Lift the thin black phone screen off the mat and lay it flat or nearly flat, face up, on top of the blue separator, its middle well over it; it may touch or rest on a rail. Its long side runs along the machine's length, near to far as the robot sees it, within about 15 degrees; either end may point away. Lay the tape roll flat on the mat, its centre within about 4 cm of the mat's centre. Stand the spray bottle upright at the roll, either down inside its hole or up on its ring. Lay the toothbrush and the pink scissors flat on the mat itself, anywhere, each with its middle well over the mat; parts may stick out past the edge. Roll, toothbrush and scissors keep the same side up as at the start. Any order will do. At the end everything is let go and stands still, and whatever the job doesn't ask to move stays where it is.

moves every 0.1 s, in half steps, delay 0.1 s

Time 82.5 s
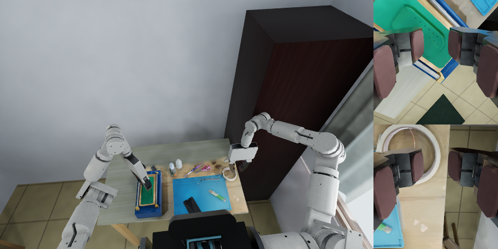C546 R581795418500600500600500504044e636654365 L442764377515598488567481428042e382711349

L763610451500522486500e620542504
R500500500500500500505 L748598434505522486500e614536495
R500500500500500500508 L729580423506522487500e608530491
L689560425506520487500e591520487
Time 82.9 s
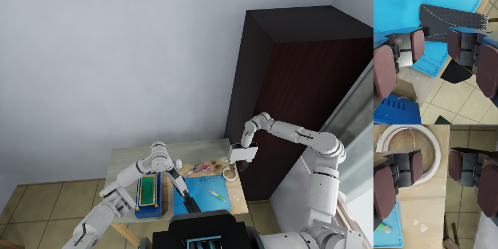C546 R581795418500600500600500504042e636654365 L497786367524596487553476418042e405719350

L645540436505514489500e568516486
R500500500502500501511 L581522459503508492500e540510491
L530508484e512504496
L505502496
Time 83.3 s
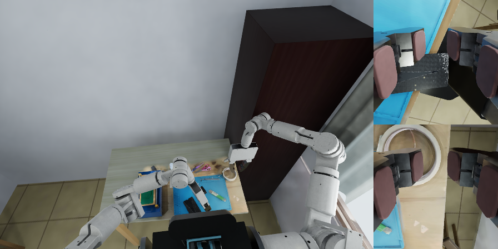C546 R580795418500600501600500504037e637654365 L523794357530595488543475413040e418722348

R500500500500500500509
hold
hold
R500500500500500500507
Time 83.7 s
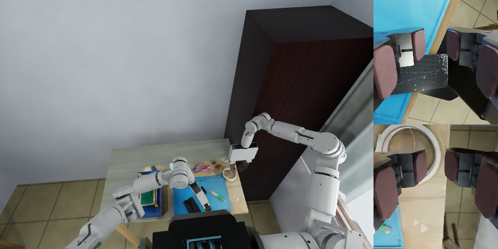C546 R581795418500600500600500504037e637654365 L523794356530595488543475413039e418723348

R500500500500500500508
hold
hold
R500500500500500500511
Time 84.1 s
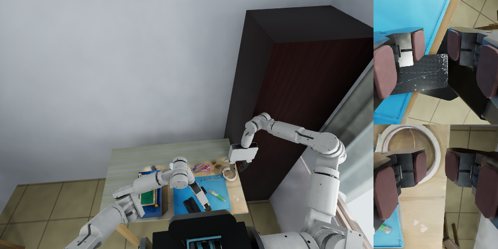C546 R581795418500600500600500504040e637654365 L523794356530595488543475413039e418723348

hold
hold
R502500501500500500510 L503518499500502500500e515524486
L504554498500506500500e533570455
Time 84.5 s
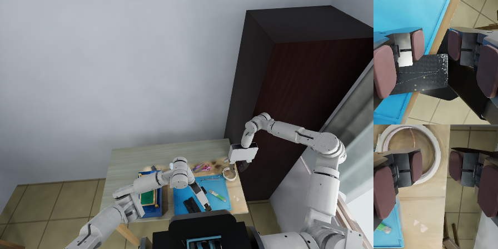C546 R581795418500600500600500504045e637654365 L523794357530595488543476413040e419724347

L504562491e536576447
R500500500500500500507 L506534485e520540470
L504508493
hold
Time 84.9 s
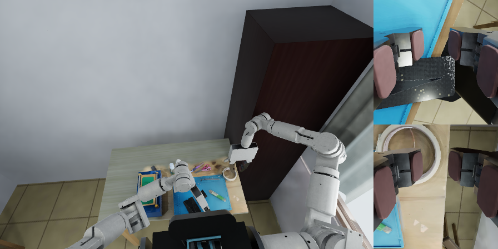C546 R581795418500600500600500504039e637654365 L523804355529595487541475412042e424735340

R500500500500500500506
R500500500500500500508
hold
hold
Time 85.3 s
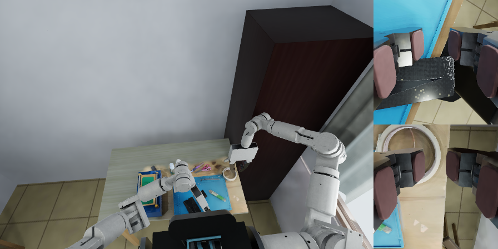C546 R581795418500600500600500504033e637654365 L523804355529595487541475412043e424735340

R500500500500500500512
hold
hold
R500500500500500500507
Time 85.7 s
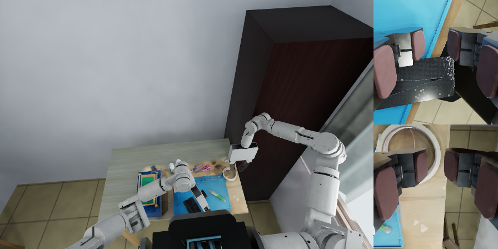C546 R581795418500600500600500504038e637654365 L523804355529595487541475412042e424735340

hold
hold
R500500500500500500506
R500500500500500500508
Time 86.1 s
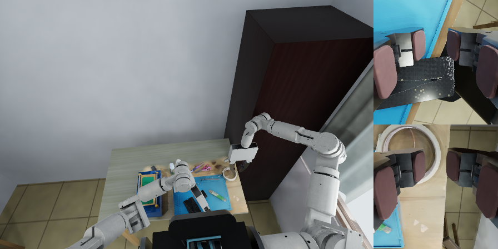C546 R581795418500600500600500504042e637654365 L523804355529595487541475412040e424735340

hold
hold
R498500499500500500511
hold
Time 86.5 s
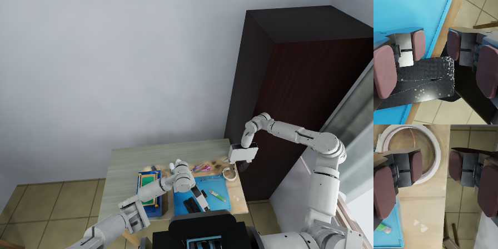C546 R581795418500600500600500504044e637654365 L523804355529595487541475412039e424735340

hold
R502500501500500500510
hold
hold
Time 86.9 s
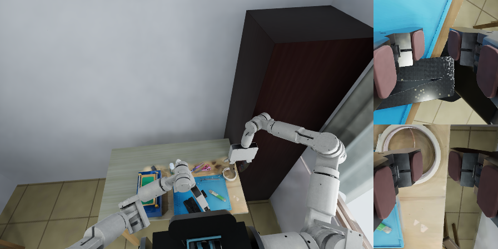C546 R581795418500600500600500504039e637654365 L523804355529595487541475412040e424735340

R500500500500500500506
R500500500500500500507
hold
hold
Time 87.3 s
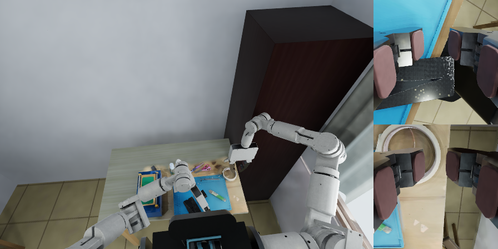C546 R581795418500600500600500504036e637654365 L523804355529595487541475412042e424735340

R500500500500500500511
hold
hold
R500500500500500500509
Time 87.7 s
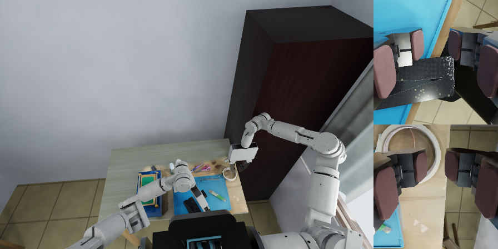C546 R581795418500600500600500504039e637654365 L523804355529595487541475412042e424735340

hold
hold
R500500500500500500505 L500502500
R500500500500500500507 L500502500
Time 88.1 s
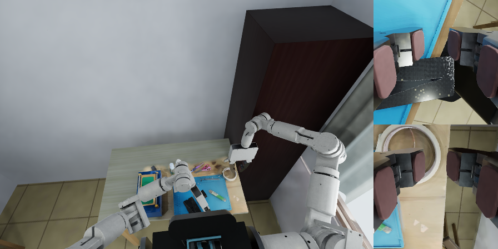C546 R581795418500600500600500504042e637654365 L523804355529595487541475412042e424735340

L500504500
L500504500
R500500500500500500511 L498504499e511510491
L499504502e512512489
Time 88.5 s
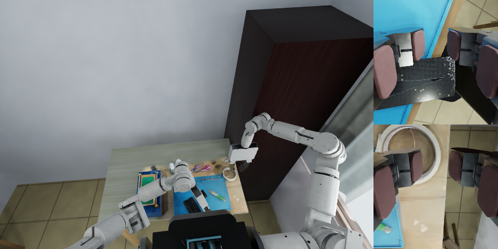C546 R581795418500600500600500504044e637654365 L523804356529595487541476412041e424735339

L501504498
R500500500500500500508 L501504498
R500500500500500500505 L500504500
L500506500
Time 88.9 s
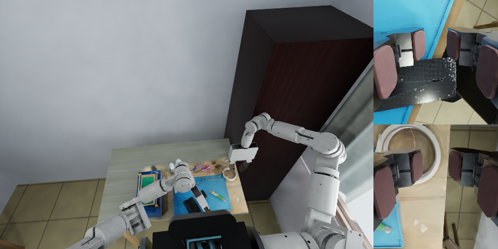C546 R581795418500600500600500504040e637654365 L523804356529595487541475412039e425736338

R500500500500500500505 L500506500
R500500500500500500508 L500504500
L500504500e510506492
L500504500e510508492
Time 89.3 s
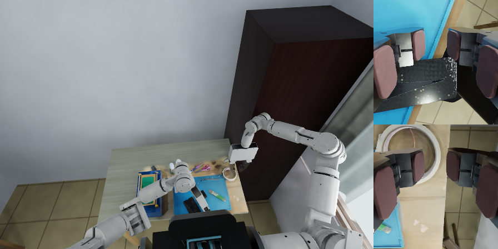C546 R581795418500600500600500504036e637654365 L523805356529595487541476412039e425737338

R500500500500500500511 L502504497
L501504498
L500504500
R498498499500500500510 L500500500
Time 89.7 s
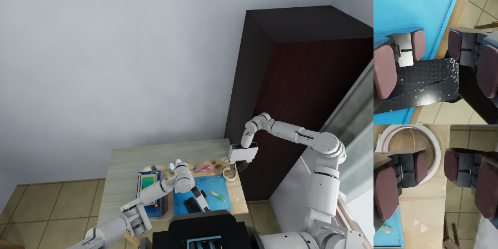C546 R581795418500600500600500504045e637654365 L523806356529595487541475412041e426738337

hold
L499500502
R500500500500500500506
R500500500500500500506
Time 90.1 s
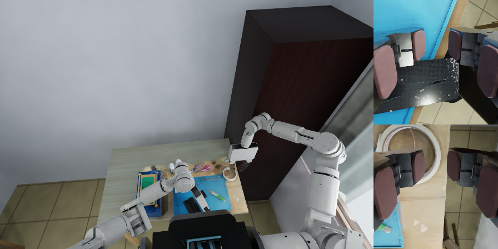C546 R581795418500600500600500504042e637654365 L523806356529595487541475412041e426738337

hold
R500500500500500500505
R500500500500500500510
hold
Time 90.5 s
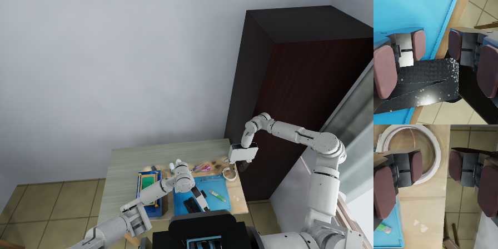C546 R581795418500600500600500504042e637654365 L523806356529595487541475412041e426738337

L498500496500502500500
R500500500500500500511 L498498492500504500500
L493500493
L489502495
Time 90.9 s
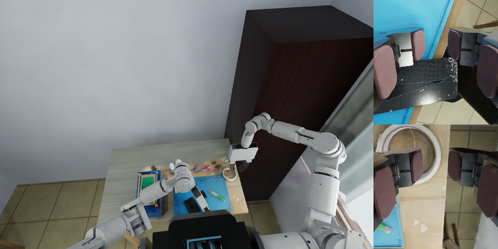C546 R581795418500600500600500504038e637654365 L523806355530595487540475412041e425738337

R500500500500500500508 L487502494
L488500492
L485500490500506500500
R500500500500500500506 L482502488500512500500
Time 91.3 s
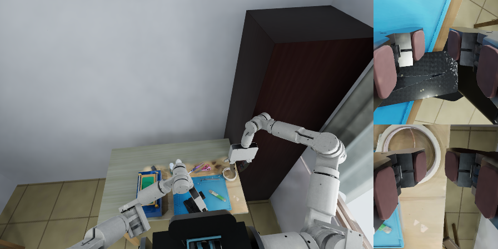C546 R581795418500600500600500504037e637654365 L521805354529595487539475411041e424739336

R500500500500500500507 L485502490499510502500e501504496
L487500491499510502500e503504495
L488500489500510500500
R500500500500500500509 L488500492500508500500
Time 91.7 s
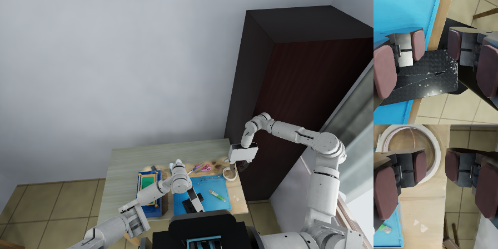C546 R581795418500600500600500504040e637654365 L517806351527595484531476408041e423739336

L490502493500508500500
L489502495500508500500
R500500500500500500511 L489500495500506500500
L489500495500506500500
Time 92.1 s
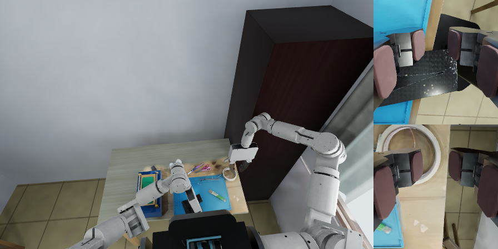C546 R581795418500600500600500504044e637654365 L515806349527595482525475406041e422740336

L491500496500506500500
R500500500500500500506 L492502497500504500500
R500500500500500500506 L493502496500504500500e504506493
L495500497e506506495
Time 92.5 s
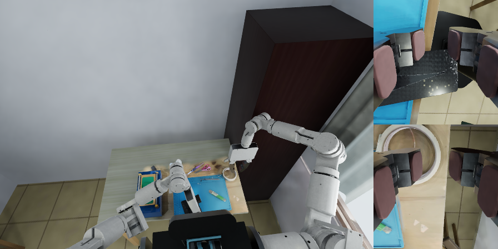C546 R581795418500600500600500504041e637654365 L513806349526595481522475405041e421740336

L498500496500504500500
R500500500500500500510 L495502497
L494500498500502500500
L497500498500504500500
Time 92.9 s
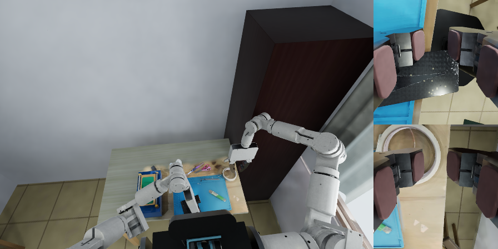C546 R581795418500600500600500504036e637654365 L512806348525595481519476405041e421740336

R500500500500500500511 L497500498
L496500499500502500500
L494500498500504500500
R500500500500500500508 L495500497
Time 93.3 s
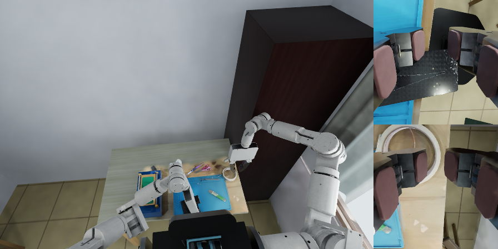C546 R581795418500600501600500504044e637654365 L511806348525595480516475404041e420740336

L497502498
L497502498500504500500
R500500500500500500506 L494500498
R500500500500500500506 L494500498
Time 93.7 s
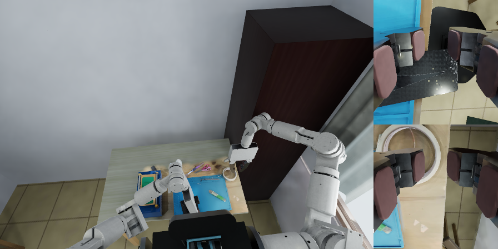C546 R581795418500600500600500504042e637654365 L511806347525595480515476404041e420740336

L497500498500502500500
hold
R500502500500500500512 Le508504496
Le508504496
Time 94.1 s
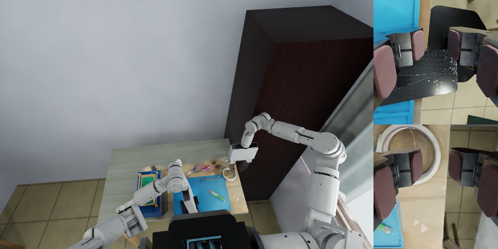C546 R581795418500600501600500504044e637654365 L510806347524595480514476404041e420740336

hold
R500500500500500500511
hold
hold
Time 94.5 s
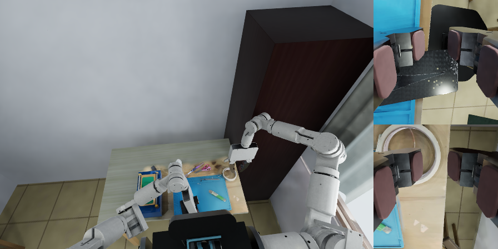C546 R581795418500600501600500504033e637654365 L510806347524595480513476404041e420740336

R500500500500500500508
hold
hold
R500500500500500500505
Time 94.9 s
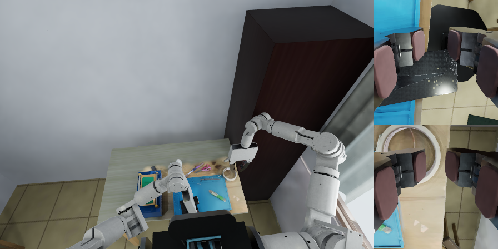C546 R581795418500600501600500504040e637654365 L510806347524595480513476404041e420741336

R500500500500500500506
hold
hold
R500500500500500500511
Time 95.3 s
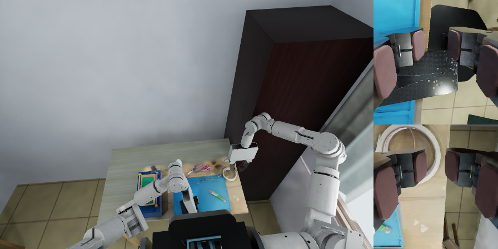C546 R581795418500600501600500504040e637654365 L510806347524595480513476404041e420741336

hold
hold
R500500500500500500511
hold
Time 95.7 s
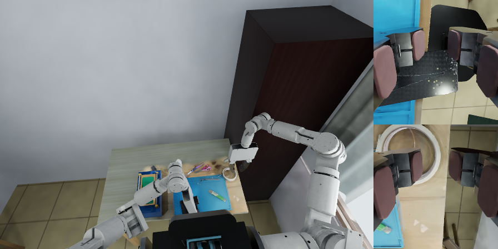C546 R581795418500600501600500504044e637654365 L510806347524595480513476404041e420741336

hold
R500500500500500500508
hold
hold
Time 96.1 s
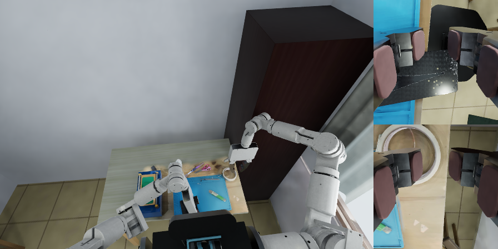C546 R581795418500600501600500504041e637654365 L510806347524595480513476404041e420741336

hold
R500500500500500500509
hold
hold
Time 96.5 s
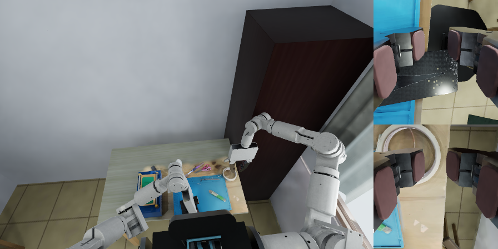C546 R581795418500600501600500504033e637654365 L510806347524595480513476404041e420741336

R500500500500500500511
hold
L511490502
R500500500500500500511 L519480504
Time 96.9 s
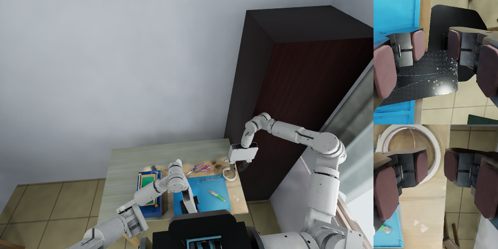C546 R581795418500600501600500504045e637654365 L510805347524595479513476404041e421740336

L509460501500498500500
L497444498502496501500
R500498500500500500507 L475442488502486504540
R500500500500500500505 L455444477502476504540
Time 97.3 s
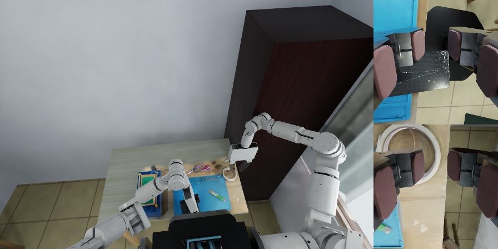C546 R581795418500600501600500504043e637654365 L510797346523595480517476404054e423737338

L473470486502486501534e478498507
L495494497500498500521e486492510
R500500500500500500512 L498500503502500501507
hold
